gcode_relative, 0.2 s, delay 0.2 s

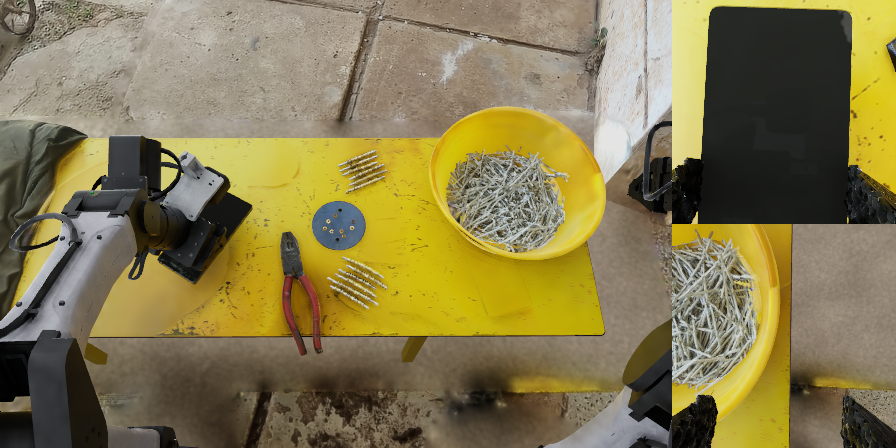R 400 -400 171, 40 22 -89, 8 -98 -21, 61. L 329 224 72, 34 -21 -91, -46 -89 4, 69. Camera 1 1 854, 42 3 -91, 8 -100 0

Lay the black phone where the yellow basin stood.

T1 G91 G1 X0.0 Y0.0 Z0.0 A0.0 B0.0 C0.0 S62.4
T2 G91 G1 X4.5 Y21.6 Z-0.3 A-0.1 B0.0 C3.5 S27.4
